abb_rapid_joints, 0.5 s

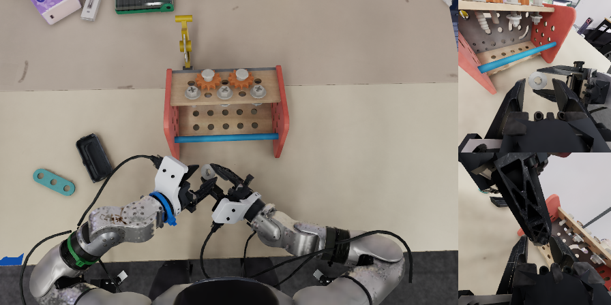R joints -35 -55 65 -39 15 20 -22, 257 23 111, 66 74 -14, 66 -48 57, 32. L joints -25 53 -16 -44 -99 48 35, 253 34 122, 59 -63 -51, -58 -77 28, 44. Camera 103 -6 847, 26 -1 -97, -2 -100 1
T_ROB_R: MoveAbsJ [-35.1,-55.2,64.8,-39.2,14.6,19.9,-22.4], vmax, fine, tool0;
T_ROB_R: g_MoveTo 31.9;
T_ROB_L: MoveAbsJ [-25.1,53.3,-16.0,-44.0,-98.9,48.0,34.6], vmax, fine, tool0;
T_ROB_L: g_MoveTo 44.0;

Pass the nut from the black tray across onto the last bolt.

T_ROB_R: MoveAbsJ [-35.1,-55.3,64.8,-39.7,14.6,19.5,-22.4], vmax, fine, tool0;
T_ROB_R: g_MoveTo 0.2;
T_ROB_L: MoveAbsJ [-23.8,55.1,-14.1,-45.5,-100.7,47.8,34.9], vmax, fine, tool0;
T_ROB_L: g_MoveTo 44.9;
